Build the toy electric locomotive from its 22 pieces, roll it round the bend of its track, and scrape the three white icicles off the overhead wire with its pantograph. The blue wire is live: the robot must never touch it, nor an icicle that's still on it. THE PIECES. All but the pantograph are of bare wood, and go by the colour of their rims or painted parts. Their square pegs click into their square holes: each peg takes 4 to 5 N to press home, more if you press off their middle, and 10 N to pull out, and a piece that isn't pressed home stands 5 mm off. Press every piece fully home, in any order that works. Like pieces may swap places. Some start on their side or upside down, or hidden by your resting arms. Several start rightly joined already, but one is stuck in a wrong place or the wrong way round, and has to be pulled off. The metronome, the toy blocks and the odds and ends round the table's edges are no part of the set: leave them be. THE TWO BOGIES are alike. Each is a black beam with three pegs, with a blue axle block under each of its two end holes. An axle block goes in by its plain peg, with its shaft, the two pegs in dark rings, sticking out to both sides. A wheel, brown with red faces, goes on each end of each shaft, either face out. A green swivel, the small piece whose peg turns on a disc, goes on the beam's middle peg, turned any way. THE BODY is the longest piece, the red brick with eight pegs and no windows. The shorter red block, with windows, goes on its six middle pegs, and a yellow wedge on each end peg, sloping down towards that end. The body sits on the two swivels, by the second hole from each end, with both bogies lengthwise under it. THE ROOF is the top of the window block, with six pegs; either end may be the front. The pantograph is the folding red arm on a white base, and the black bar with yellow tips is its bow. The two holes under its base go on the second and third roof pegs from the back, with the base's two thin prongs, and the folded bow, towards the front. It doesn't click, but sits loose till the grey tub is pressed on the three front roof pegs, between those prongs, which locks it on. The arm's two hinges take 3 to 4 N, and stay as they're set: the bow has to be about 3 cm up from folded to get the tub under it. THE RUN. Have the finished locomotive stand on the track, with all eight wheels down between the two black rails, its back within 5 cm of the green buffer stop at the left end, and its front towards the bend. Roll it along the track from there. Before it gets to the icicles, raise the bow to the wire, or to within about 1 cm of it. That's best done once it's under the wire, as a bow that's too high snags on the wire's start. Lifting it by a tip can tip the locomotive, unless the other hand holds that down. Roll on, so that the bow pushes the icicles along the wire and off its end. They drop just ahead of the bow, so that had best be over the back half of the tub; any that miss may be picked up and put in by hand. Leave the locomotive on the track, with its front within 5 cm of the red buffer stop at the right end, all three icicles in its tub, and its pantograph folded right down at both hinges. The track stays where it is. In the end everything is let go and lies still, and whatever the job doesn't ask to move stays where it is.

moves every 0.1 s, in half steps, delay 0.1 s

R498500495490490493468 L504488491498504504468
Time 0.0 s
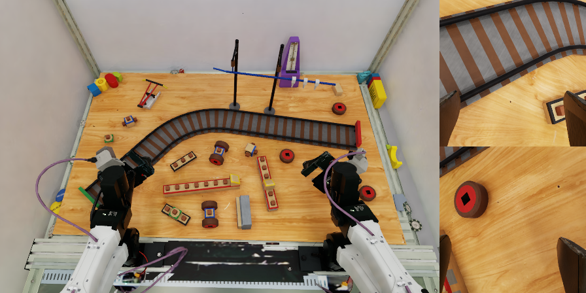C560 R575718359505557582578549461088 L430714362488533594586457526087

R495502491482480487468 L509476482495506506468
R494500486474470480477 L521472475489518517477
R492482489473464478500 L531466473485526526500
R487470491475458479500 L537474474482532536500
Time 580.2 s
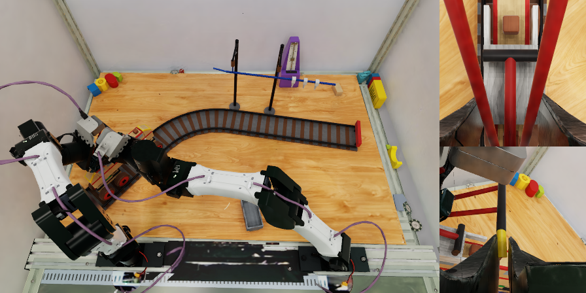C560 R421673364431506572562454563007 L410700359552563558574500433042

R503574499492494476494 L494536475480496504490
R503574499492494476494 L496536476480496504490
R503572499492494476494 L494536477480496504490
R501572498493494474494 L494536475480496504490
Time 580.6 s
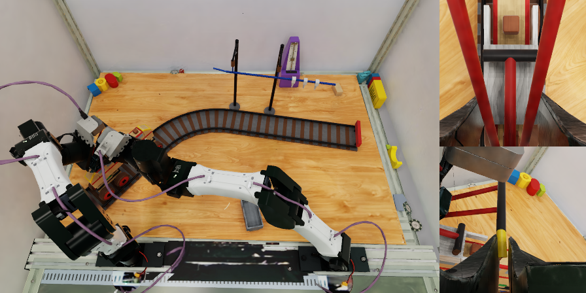C560 R422673364431506572563455564007 L410700359552563558574500433042

R501572498493494474494 L494536477480496504490
R500550496496494480494 L494536475480496504490
R498530495500492487494 L496536476480496504490
R498512495503492490494 L494536477480496504490
R497496496505492494494 L494536475480496504490
R497496496505492494494 L494536477480496504490
R497498496505492494494 L494536475480496504490
R499498497504492493494 L496536476480496504490
R499498497504492493494 L494536475480496504490
R499498497504492493494 L494536475480496504490
R499498497504492493494 L494538477480496504490
R499498497504492493494 L494538475480496504490
R499498497504494493494 L496536476480496504490
R498498495504492493494 L494538475480496504490
R496498494504492493494 L496536476480496504490
R496498494504492493494 L494536477480496504490
R497498492504494493494 L494538475480496504490
R497498492504494493494 L494536477480496504490
R496498494504494493494 L494536477480496504490
R498498495504494493494 L496536476480496504490
R498498495504494493494 L494536475480496504490
R498498495504494493494 L494536477480496504490
R498498495503494495494 L494536477480496504490
R498498495503494495494 L494536475480496504490
R496498494503494495494 L494536477480496504490
R496498494503494495494 L494536477480496504490
R496498494503494495494 L495536478480496504490
R496498494503494495494 L494536477480496504490
R496498494503494495494 L494536477480496504490
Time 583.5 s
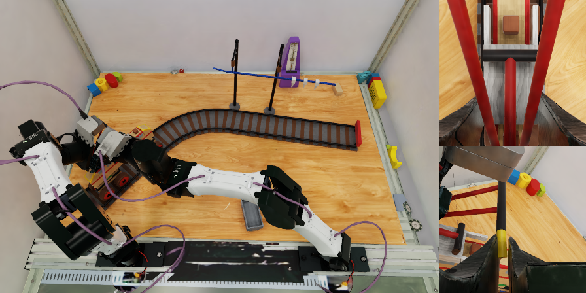C560 R422673364431506572563455564007 L410700359552563558574500433042

R498498495503494495494 L494536477480496504490
R498498495 L494536475480496504490
R499498497 L494536477480496504490
L494536477480496504490
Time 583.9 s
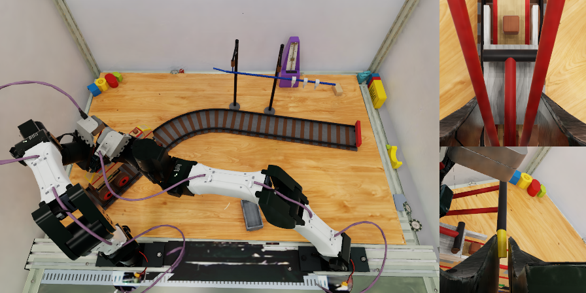C560 R421673364430507571561453564007 L410700359552563558574500433042

L494536475480496504490
R500500500499500502524 L494536477480496504490
R502500501499502502524 L494536477480496504490
R502500501499502502522 L496536476480496504490
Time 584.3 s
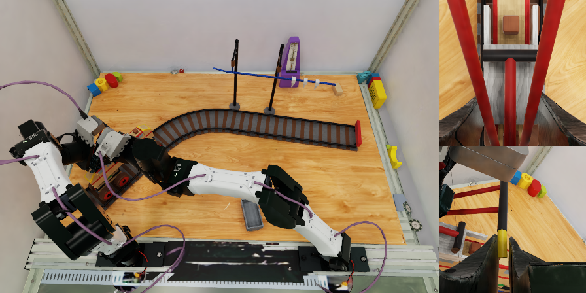C560 R421673363429507570559453565018 L410700359552563558574500433042

R505496504500506504500 L494536477480496504490
R505494507500506504500 L494536477480496504490
R507494508500508504500 L494536477480496504490
R507494508500508504500 L494536477480496504490
R507494508500508504500 L494536477480496504490
R507494508500508504500 L494536477480496504490
R507494508500508504500 L494536477480496504490
R507494508500506504500 L494536477480496504490
R505494507500506504500 L494536477480496504490
R505494507500506504500 L494536477480496504490
R505494507500506504500 L494536477480496504490
R504494506500506504500 L494536477480496504490
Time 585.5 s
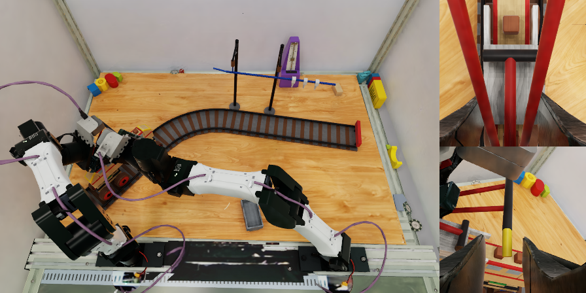C560 R421674363428508569558453566030 L410700359552563558574500433042

R504494506500504504500 L495536478480496504490
R504494506500504504500 L494536477480496504490
R505494504500504504500 L494536477480496504490
R505494504500504504500 L494536477480496504490
R505494504500504504500 L494536477480496504490
R505494504500504504500 L494536477480496504490
R505494504500504504500 L494536477480496504490
R503492504500504504500 L494536477480496504490
R503490504500504504500 L494536477480496504490
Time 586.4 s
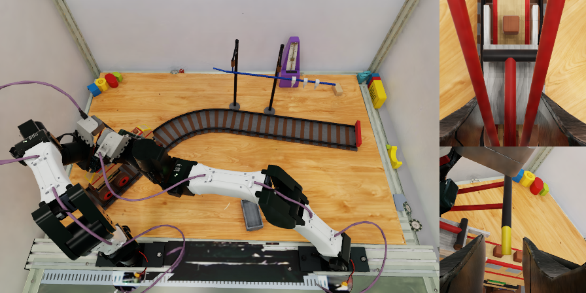C560 R421674363429508570559452565030 L410700359552563558574500433042

R501490503 L494536477480496504490
R499490502 L494536477480496504490
R499490502 L494536477480496504490
R497490501 L494536477480496504490
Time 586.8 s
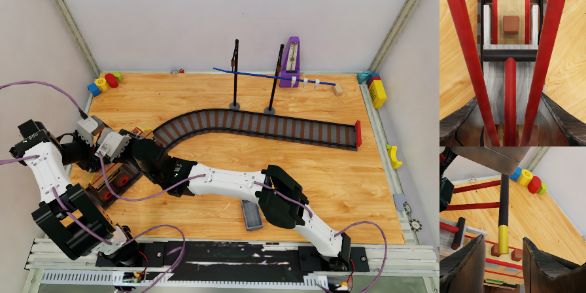C560 R422674364430508571560452564030 L410700359552563558574500433042

R498490499 L499516488490498502490
R498490499 L502494501499500497490
R498490499 L502494501498500499535
R498490499 L500496500498500499535
R498490499 L499496502500500500530
R498490499 L496492503
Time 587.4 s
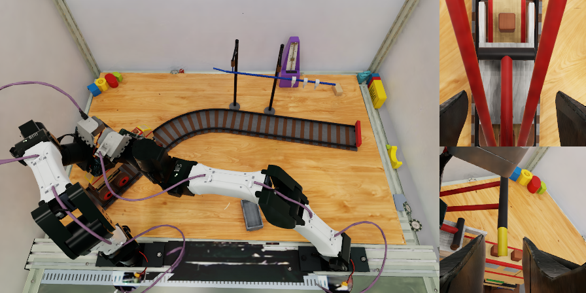C560 R422674364430508571560452564030 L411700358553564556574497433075

R498490499 L497490505
R498492499 L497492505
R498494499 L499490506
R498494499 L497490505
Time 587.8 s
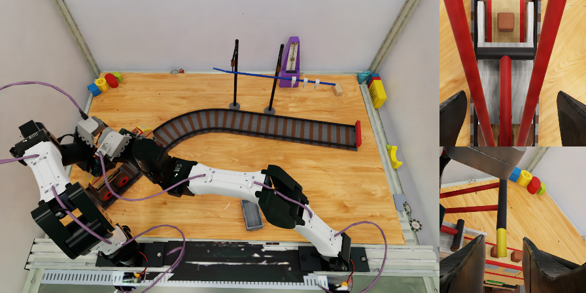C560 R422674364430507571561453564030 L411700358553564556574497433076

R498494499 L497490505
R498494499 L497490505
R498494499 L497490505
R498494499 L497490505
R498496499 L497490505
R498494499 L497490505
R498494499 L497490505
R498494499 L497490505
R498496499 L497490505
R498494499 L497492505
R498494499 L498494504
R498494499
R498494499
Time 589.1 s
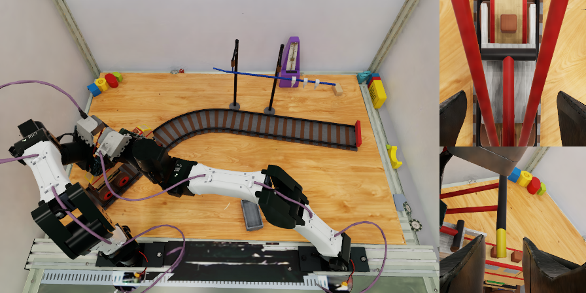C560 R422674364430507571561453564030 L411700358552564556574498433076

R498494499
R498496499
R498496499
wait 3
R505498494 L495492496
R512500490 L488484488
R520500481 L481472475
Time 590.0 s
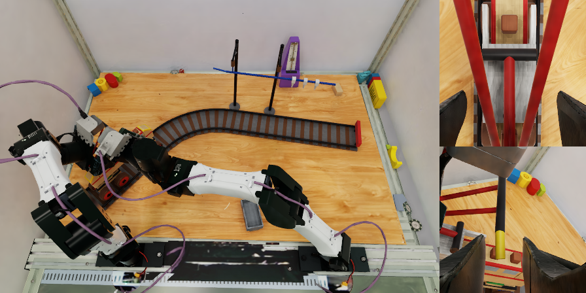C560 R422673364430507571561453564030 L410699358552564557574499433076

R531502473 L474464463
R543500463 L472458453
R549492459 L473456447496504494500
R552488467498494504500 L502446461502508501500
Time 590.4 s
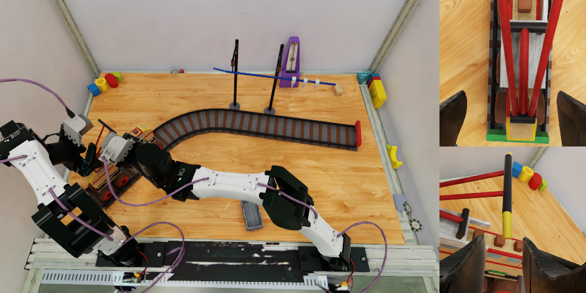C560 R425675360430508571560453565030 L403692355548564560576504435076

R552490476496490505500 L532434476509514509500
R546494487494488504500 L550436489512514512500
R548502488492486503500 L563430493518518518500
R553508492491484500500 L567430495520518519500
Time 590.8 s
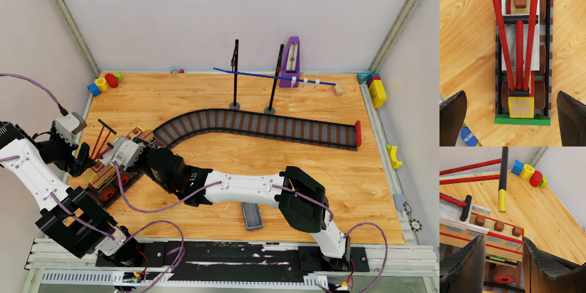C560 R432672356428508569559455567030 L404683352546565561573512432076

R546514496492486498500 L553450497514514513500
R552512499492488498500 L557458497511514510500
R557512497492488498500 L562464497510516507500
R572520498491488496500 L575470497510522507500
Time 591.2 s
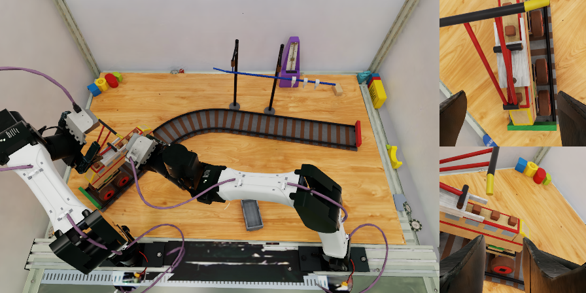C560 R439671355425510566557458571030 L413674351546563563564526427076

R581516504490488497500 L578470496512526508500
R584512510492490498500 L576478495510528507500
R584516510495492497500 L571486497506528505500
R584522510495492497500 L568496498504530506500
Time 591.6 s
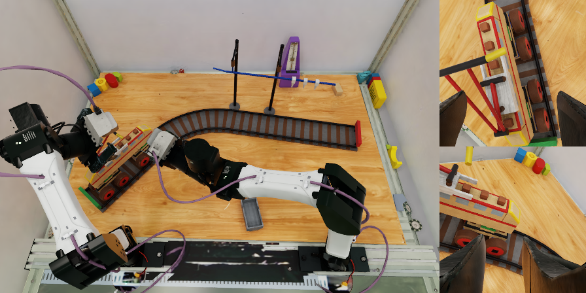C560 R451671357424512564556461573030 L426669350554560558549533420076

R585524508495492496500 L566502497502530505500
R586524511495490496500 L563508493499532506500
R590522513495492497500 L563514491496532507500
R591524509495490497500 L561522490494534508500
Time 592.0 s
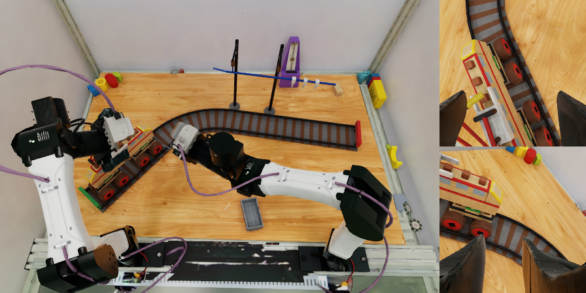C560 R464670360424512564556462574030 L438668348564560548532536412076

R590528507495490496500 L560526487493534510500
R589532504495490496500 L557532488492534512500
R588536503496490494500 L555540487489536513500
R587540500495490493500 L554546489488538516500
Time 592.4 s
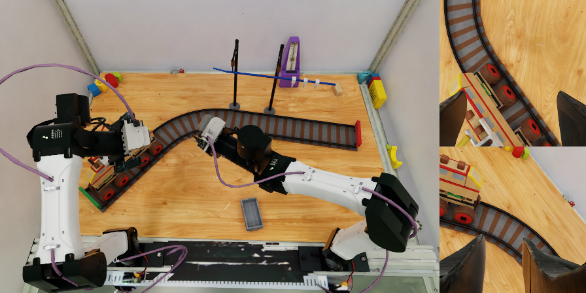C560 R479668363424511564557463574030 L448669345570563533511536407076

R585544499495490493500 L554552491487538518500
R582548496493490492500 L556556490488540521500
R581552493494490490500 L557556488489542522500
R576556491492490489500 L560560487490544524500
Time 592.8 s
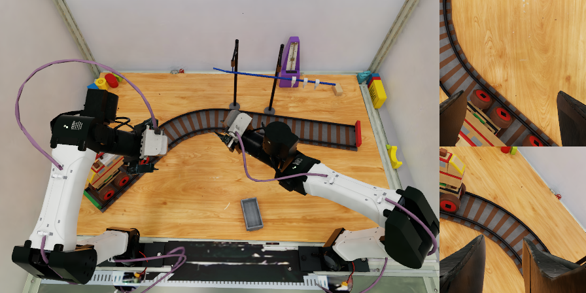C560 R493667366424508564558464573030 L458674342571569513488531406076

R574560490490490488500 L562562488490544524500
R570564490488490488500 L564564487494544526500
R567568491486492487500 L566564488497546525500
R563570489486492487500 L567564486501546525500
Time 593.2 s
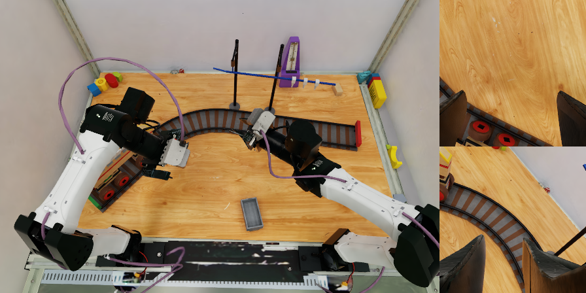C560 R506666367424506565559464572030 L468681338565576492462523410076

R560570487484492488500 L567564486503544526500
R540568486484492488500 L547548494506532521500
R538566485484492488500 L547546494508530520500
R538570485484492488500 L552546494509532518500
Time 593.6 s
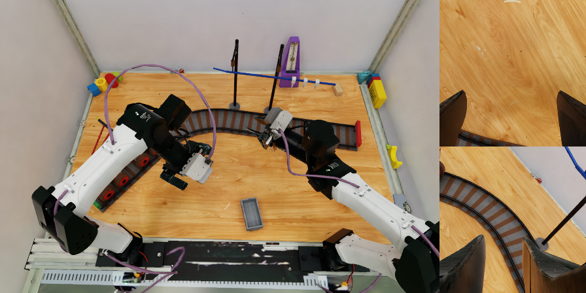C560 R515667368425507566560464572030 L478689334553582476440516422076

R537570489484494488500 L546540496510528516500
R541568489483496489500 L554546489509532518500
R537566487485494490500 L554548489512530517500
R533568487485494490500 L548538493511526514500
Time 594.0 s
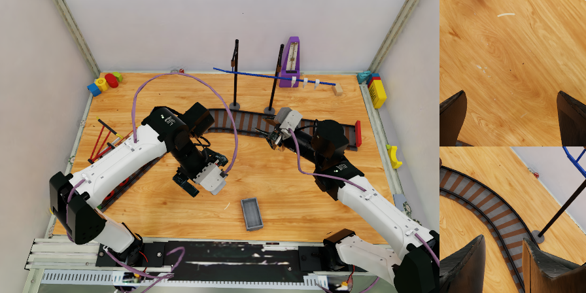C560 R522667368426508566560464571030 L486694332542586470427512432076

R536568486485494490500 L555544487513530515500
R537566485482494491500 L557546488513530515500
R529566485482494491500 L546540492514524513500
R534566485482494491500 L552546485514528512500
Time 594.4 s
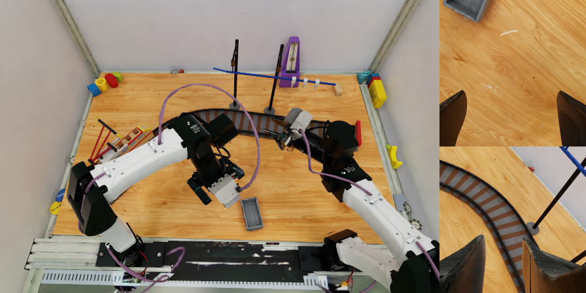C560 R528668368427508568561465571030 L494699328532589467417510445076

R533568483484494492500 L554548486516526512500
R528570485482494491500 L544538493515522510500
R529568483483494494500 L550544489515524510500
R527564482483492494500 L549548491517524511500
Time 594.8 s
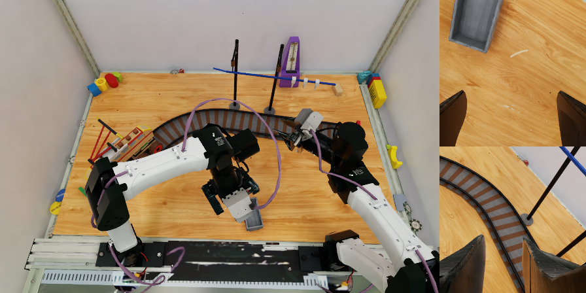C560 R534669368428508569562465570030 L502705324523592468410508457076

R535566484483494494500 L557552488521528512500
R536566482483494494500 L562558482521530512500
R528566480482492496500 L552558485522528515500
R523566480482490496500 L541552493522524513500
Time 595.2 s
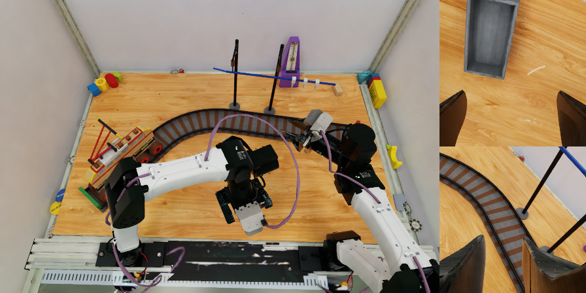C560 R540669367429508570564465569030 L510712321514595471405505470076

R513566482482490496500 L528538502519516512500
R511564483482490496500 L521536503519516512500
R508564484482490496500 L515534505518514513500
R510562485484492497500 L512534504518514513500
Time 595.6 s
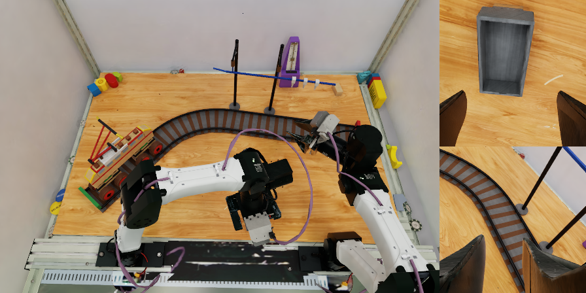C560 R543670366428508569563466570030 L516717320508597477402503479076

R507562486484492497500 L508532502514512512500
R502562487484492497500 L502528505511508510500
R499558488484492497500 L498526508508506506500
R498556490484494497500 L498528508506504505500
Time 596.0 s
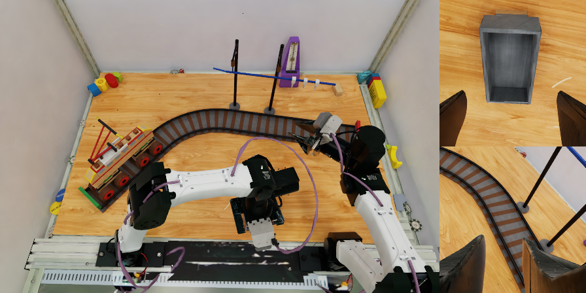C560 R544670366427509568562466571030 L517720319504598481401501484076

R500556491484494497500 L499532506506504505500
R502556492484496497500 L493536505505502507500
R502556492484496497500 L489534504505502507500
R502556492484496497500 L486532502505502509500
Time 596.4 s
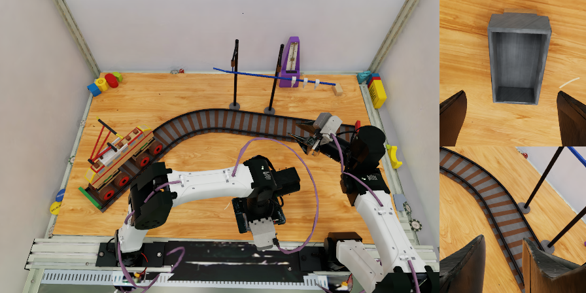C560 R544670365427509568562466571030 L519721320506598482401503484076

R502556492484496497500 L486528502505502509500
R501558494484496497500 L486524502505502509500
R499558493484496497500 L486524502505502509500
R499556493484496497500 L484524501504502511500
R500556491484496497500 L485524499502502510500
R500556491484496497500 L484524501502502510500
R499558493484496497500 L485524499502502510500
R501558494484496497500 L485524499502502510500
R501558494484496497500 L485524499502502510500
R501558494484496497500 L487524500502502510500
R501558494484496497500 L487524500503502508500
R501558494484496497500 L487522500503502508500
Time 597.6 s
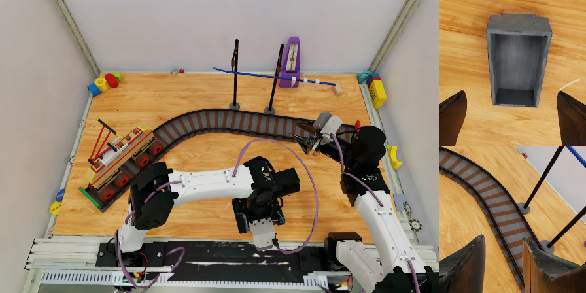C560 R544670365427509568562466571030 L519722320505598482401502484076

R501552494484496497500 L487518500504502506500
R500538496487496498500 L488514501504502506500
R499520497494498499500 L488514501504502506500
R499510497 L488512501504502506500
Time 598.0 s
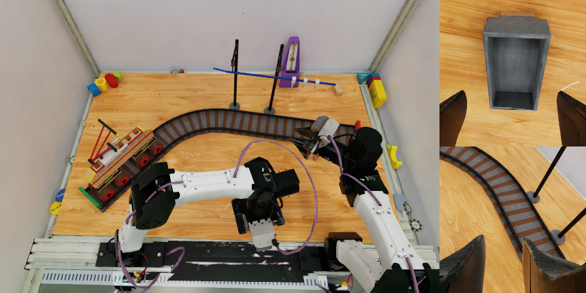C560 R544676365426513566560469574030 L518723320505598482401502484076

R498508499 L489512499504502506500
R498504499 L489512499504502506500
R498504499 L489512499502502505500
R498504499 L489512499502502505500
R498504499 L489512499502502505500
R498504499 L489512499502502505500
R498504499 L489512499502502505500
R498504499 L491510500502502505500
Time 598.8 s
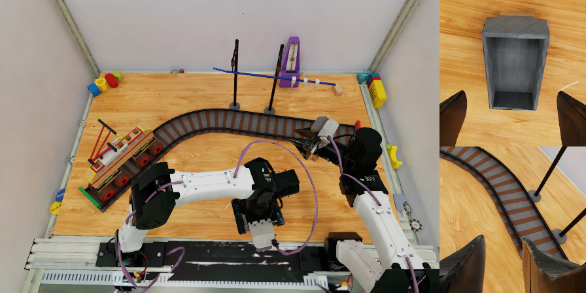C560 R544677365426514566560470574030 L518723320504598482401501484076

L495508502
L497504501
L497504501
L498504499
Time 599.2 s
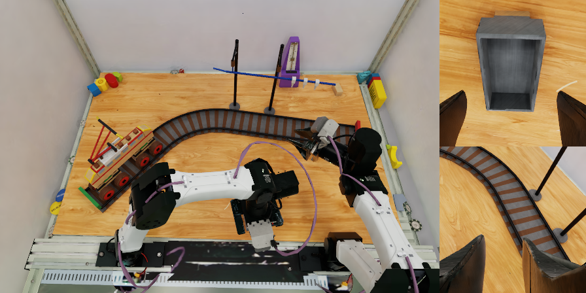C560 R544677364426514566560470574030 L518724320503599483401500485076

L498520499
L501532498
L501540498500502504500
L503532499
L504526500
L504520500
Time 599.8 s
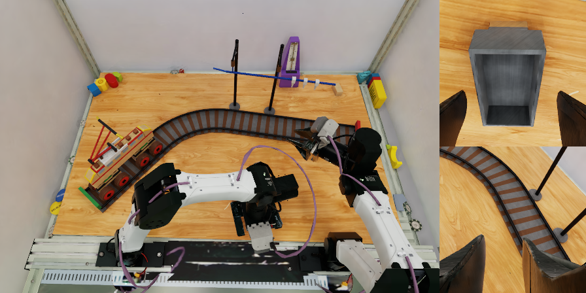C560 R544677364426514566560470574030 L517729320501598483401498485076

L504522500
L503524499
L503526499499502502500
L502524501
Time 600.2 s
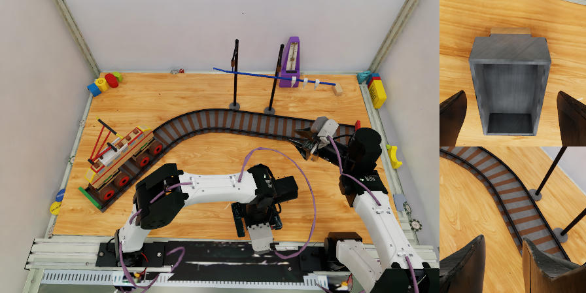C560 R544677364426514566560470574030 L518731320501599483401499486076

L502518501
L502512501
L500506500
L500504500
